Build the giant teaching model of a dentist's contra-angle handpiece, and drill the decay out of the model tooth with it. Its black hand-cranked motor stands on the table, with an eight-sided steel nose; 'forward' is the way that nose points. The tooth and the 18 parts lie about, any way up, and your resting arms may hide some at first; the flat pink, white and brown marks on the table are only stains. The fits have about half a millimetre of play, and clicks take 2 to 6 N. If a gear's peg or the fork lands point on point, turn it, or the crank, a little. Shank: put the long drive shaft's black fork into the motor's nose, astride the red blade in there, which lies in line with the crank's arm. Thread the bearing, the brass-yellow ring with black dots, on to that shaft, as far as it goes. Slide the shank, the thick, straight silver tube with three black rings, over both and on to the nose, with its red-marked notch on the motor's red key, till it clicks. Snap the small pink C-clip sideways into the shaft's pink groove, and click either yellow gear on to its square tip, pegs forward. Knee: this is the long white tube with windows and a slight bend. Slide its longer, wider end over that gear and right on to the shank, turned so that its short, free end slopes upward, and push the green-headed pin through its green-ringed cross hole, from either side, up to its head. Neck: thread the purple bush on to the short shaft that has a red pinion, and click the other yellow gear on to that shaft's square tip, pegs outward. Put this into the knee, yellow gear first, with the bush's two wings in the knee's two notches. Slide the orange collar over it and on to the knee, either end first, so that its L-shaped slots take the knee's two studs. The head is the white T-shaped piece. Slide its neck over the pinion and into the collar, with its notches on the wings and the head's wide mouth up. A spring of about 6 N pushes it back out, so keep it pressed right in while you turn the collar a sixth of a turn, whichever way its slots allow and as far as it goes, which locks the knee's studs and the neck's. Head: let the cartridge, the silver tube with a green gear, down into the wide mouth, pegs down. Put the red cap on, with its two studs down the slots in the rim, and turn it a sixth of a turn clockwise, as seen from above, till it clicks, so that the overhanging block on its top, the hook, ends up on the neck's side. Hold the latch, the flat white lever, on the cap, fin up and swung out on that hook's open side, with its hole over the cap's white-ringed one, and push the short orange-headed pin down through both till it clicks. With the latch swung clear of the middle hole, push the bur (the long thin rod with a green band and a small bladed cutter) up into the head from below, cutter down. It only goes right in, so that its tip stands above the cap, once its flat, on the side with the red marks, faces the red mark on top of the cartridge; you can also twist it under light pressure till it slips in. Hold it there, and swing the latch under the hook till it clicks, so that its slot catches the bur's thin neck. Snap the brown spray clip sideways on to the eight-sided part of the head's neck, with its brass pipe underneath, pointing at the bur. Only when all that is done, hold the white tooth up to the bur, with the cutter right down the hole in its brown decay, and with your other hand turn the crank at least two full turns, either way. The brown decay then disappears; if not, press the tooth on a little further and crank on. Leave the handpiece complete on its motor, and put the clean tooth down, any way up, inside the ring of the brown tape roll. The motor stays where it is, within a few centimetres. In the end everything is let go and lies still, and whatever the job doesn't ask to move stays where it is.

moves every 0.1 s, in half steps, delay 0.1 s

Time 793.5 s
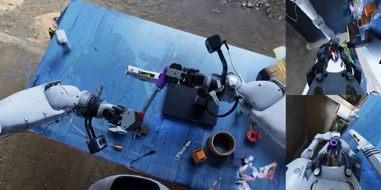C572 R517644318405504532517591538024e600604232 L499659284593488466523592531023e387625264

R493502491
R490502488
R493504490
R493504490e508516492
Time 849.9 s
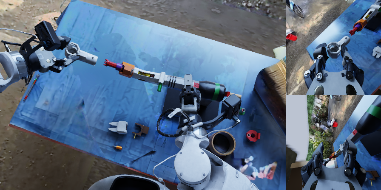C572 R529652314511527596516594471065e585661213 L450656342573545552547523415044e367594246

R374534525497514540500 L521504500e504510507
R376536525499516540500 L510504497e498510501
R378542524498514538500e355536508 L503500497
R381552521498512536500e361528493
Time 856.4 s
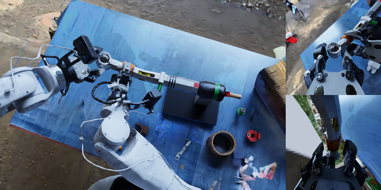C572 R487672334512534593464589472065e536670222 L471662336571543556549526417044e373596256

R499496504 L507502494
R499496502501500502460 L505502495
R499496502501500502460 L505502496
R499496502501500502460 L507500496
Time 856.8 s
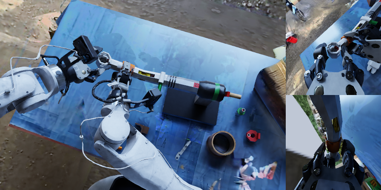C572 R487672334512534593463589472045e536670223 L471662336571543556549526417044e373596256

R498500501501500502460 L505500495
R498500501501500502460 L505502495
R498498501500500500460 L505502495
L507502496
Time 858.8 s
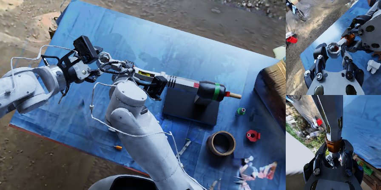C572 R487673334493573568462561430045e530662231 L472662336571543556550526417044e374596256

R498498501467490509490e512456549 L507502494
R501496502469488509490 L507502496
R499496502469488509490 L507500496
R499496502467490509490 L507500494
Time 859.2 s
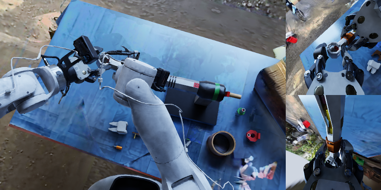C572 R486673333482586548464539415045e532652241 L472662336571543556549526417044e374596256

R503496503468488505490e571406569 L507502496
R504494505469488507490 L507502496
R501496504469488507490 L507500496
R501496504469490507490 L509502493
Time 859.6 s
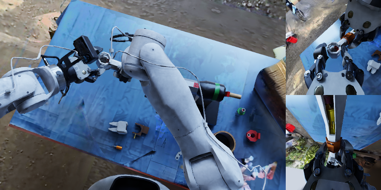C572 R486674332473594523471515405045e540637251 L472662336571543556550526417044e374596256

R501496504469490507490 L509502493
R500500500500500500490 L500500500500500500490
R500500500500500500490
R497502497497494503490
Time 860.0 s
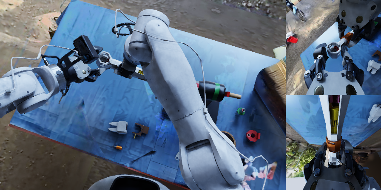C572 R486673332471595513475506403044e537627254 L472662336570543556550527417044e374596256

hold
hold
hold
hold
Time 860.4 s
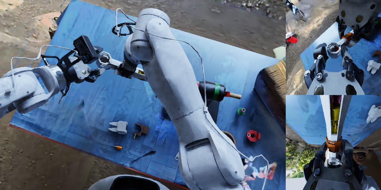C572 R486673332470595511476503403044e537626255 L472662336570543556550527417044e374596256

R500502500500500500516 L502500499500500500516
R500502500500500500516 L502500499500500500516
R500500500500500500514 L502500499500500500514
hold
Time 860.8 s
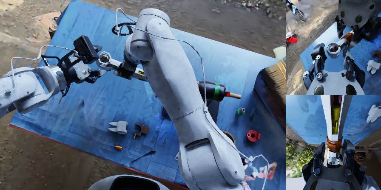C572 R486673332470595511476503403058e537626255 L472662336571543556550527417058e374596256

hold
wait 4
R502494499 L492496494
R504488499 L487492489
R516466498 L462484477
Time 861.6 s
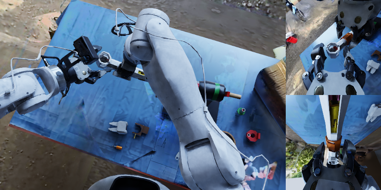C572 R485672332470595510476503403058e540625255 L471661335571543556550526417058e371597253

R526450495 L444478464502498499500
R556456484503506495478 L411488463514490490540
R574470467503510495478 L392502464522484483540
R600498449503514495485 L400520470517484485540
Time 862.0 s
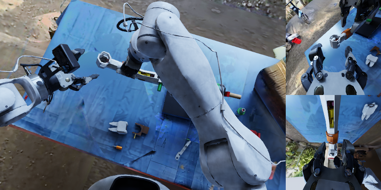C572 R493664327470595511472502404039e555622254 L455658328570533564555532423088e363599241

R607512437501516498500 L425522477511488489532
R611522431499520498500 L462512490507494494520
R609522430499524498500 L484510496500496500509
R609522430498528501500e616506426
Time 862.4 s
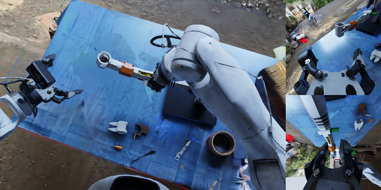C572 R515666315473595516457503410037e580625245 L446661326568526569561532428119e358602231

R610522432498530501500e608498420
R613522437499534498500
R609522438498538499500
R608524440498542501500
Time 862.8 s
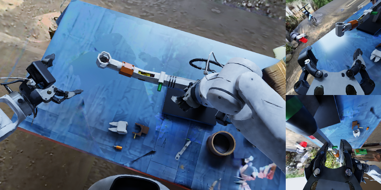C572 R537670302478595521436502423037e600626229 L446661326567527569561532428119e358602231

R608522447498546501500
R607524451498550499500
R603524454498554499500
R599526462498556501500
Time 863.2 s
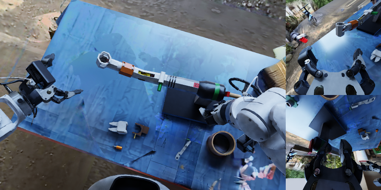C572 R558675292486595526413500451037e610625212 L446661326567526569561532428119e358602231

R597528468498558501500
R592528478498562499500
R585530484496564499500
R577532499496564501500
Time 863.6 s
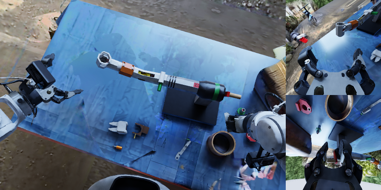C572 R576680288498596528400500494037e614624202 L446661326567526569561532428119e358602231

R574534512498564501500
R562536535498562499500
R550540550496560499500
R528532548496542501500
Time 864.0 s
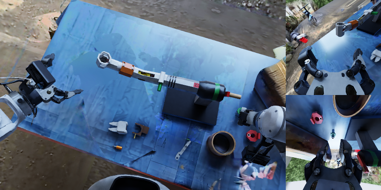C572 R589687294510596524408500539037e613626204 L446661326567526569561532428119e358602231

R516522541498526501500
R506510521500512500500
R502504506e493512506
Re498510499
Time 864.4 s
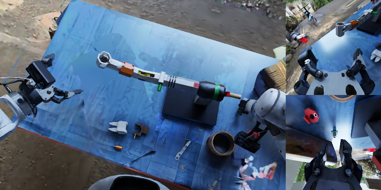C572 R591689299513597522413500549037e610629211 L446661326567526569561532428119e358602231

hold
hold
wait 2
R501502502500488500500
R501504502500474500500
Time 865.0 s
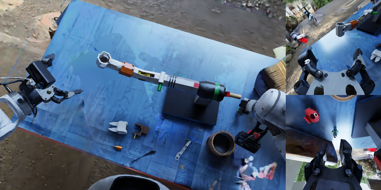C572 R591690299512597523411500546037e610630210 L446661326567526569561532428119e358602231

R505506503498452501500
R509508502498436501500
R513508503499434502500
R513510501499434502500
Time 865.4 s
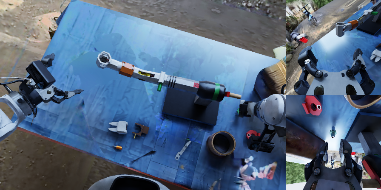C572 R591691300500597525400500503037e611629208 L446661326567526569561532428119e358602231

R511518503501452502500
R510524506500472500500e494516502
R504536505498488501500e490522507
R498540509
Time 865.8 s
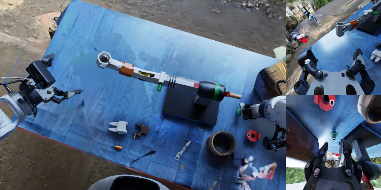C572 R592695301494597524403499478037e611630208 L446661326567526569561532428119e358602231

R498532507
R499524504
R500514500
R502508499
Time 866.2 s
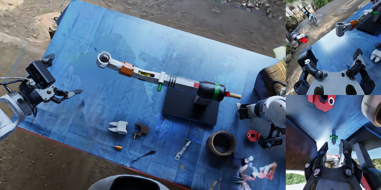C572 R592700302493597524402499478037e609633209 L446661326567526569561532428119e358602231

R502502499500500500464
R502502499500500500464
R502502499500500500477
R502502499500500500488
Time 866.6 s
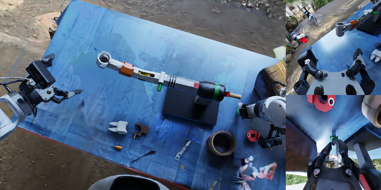C572 R592700302493597524403499478013e609633209 L446661326567526569561532428119e358602230

R502502499500500500488
R502502499500500500488
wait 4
R499490498 L487494497495496497500
R499480498 L476488496492492494500
R491452484 L455474494484484488500
R481430470503504503490 L441466490477478484500
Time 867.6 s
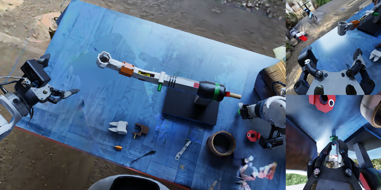C572 R591697300493597522403498478013e610631207 L441659325564529571567525430119e357604225

R457414458504506507490 L450466493484480486500
R437412447505506509490 L467474495491486490500
R412412462505506511490 L484488496495494495500
R403416480506508513490 L496494499
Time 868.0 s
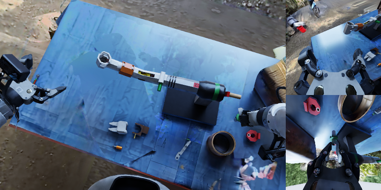C572 R580681291489596525402492484013e613627203 L433655324558531575575514436119e355606215

R388422502508506512490
R384428516506506513490
R380436530505504511490e467522576
R382438538507504510490e460518586
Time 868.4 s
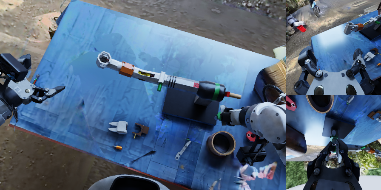C572 R558668293482594528402485490013e610627211 L433654324558531575575514436119e355606215

R377442543505504511490
R383446548505504509490
R386452551504502507490
R386454553504504507490
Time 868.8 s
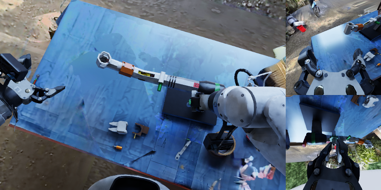C572 R534658302477592531403478493013e599627229 L433654324558531575575514436119e355606215

R385456557504504505490
R386458559504502505490
R386460561502502506490
R387462563502504506490
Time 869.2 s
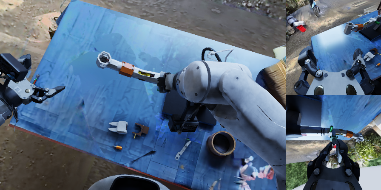C572 R512651314474591533404473496013e583622244 L433654324558531575575513436119e355606215

R387462565
R389464564501502504490
R391466564
R393468563501502504490
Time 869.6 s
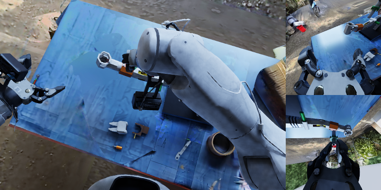C572 R490645327472590534404471497013e562617254 L433654324558531575575513436119e355606215

R416482549
R439500534e418496504
R468510519e454510500
R480516502
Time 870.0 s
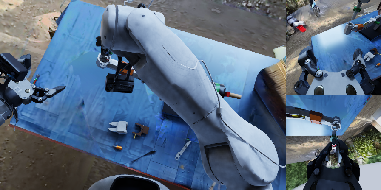C572 R477643334471589535404470497013e546613257 L433654324558531575575513436120e355606215

R494508500
hold
hold
hold
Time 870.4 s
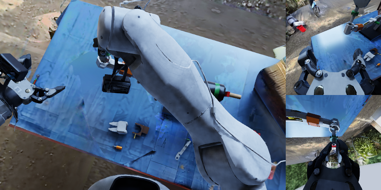C572 R476645334471589535405470498013e544615257 L433654324558531575575513436120e355606215

R498500499502502501490
R497504497
R496510493503502503490
R498510494
R497512497
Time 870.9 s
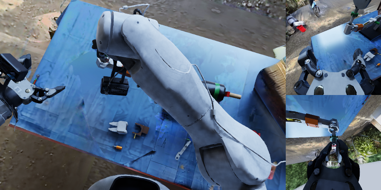C572 R475646334470588537405469499013e545617257 L433654324558531575575513436120e355606215

R496512501
R498512501
R496512499
R496514501
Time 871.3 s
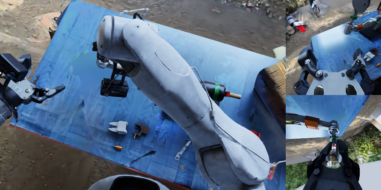C572 R475648334470588537405469499013e545618257 L433654324558531575575513436120e355606215

R496512499
R496514501
R494514502
R496512499
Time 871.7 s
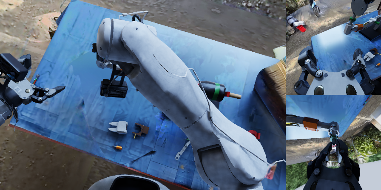C572 R474651334470588537405468499013e544620256 L433654324558531575575513436120e355606215

R496512499
R496514501
R496514501
R496514501
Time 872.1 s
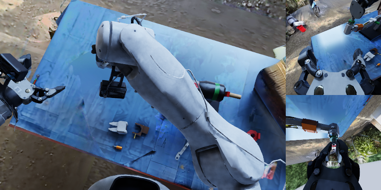C572 R473653334470588537405468499013e544621256 L433654324558531575575513436120e355606215

R494516502
R496514499
R496514499
R496514499
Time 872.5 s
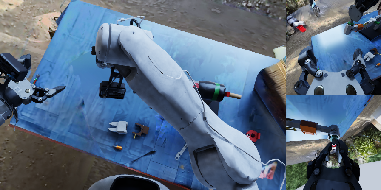C572 R473655335470588537405468499013e543622256 L433654324558531575575513436120e355606215

R496514499
R494514500
R494516500
R500500500
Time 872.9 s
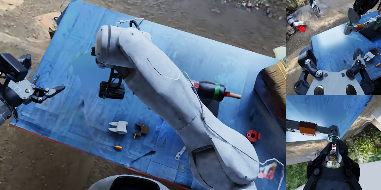C572 R472657336471588538405469499013e542623256 L433654324558531575575513436120e355606215

R500500500
hold
hold
hold
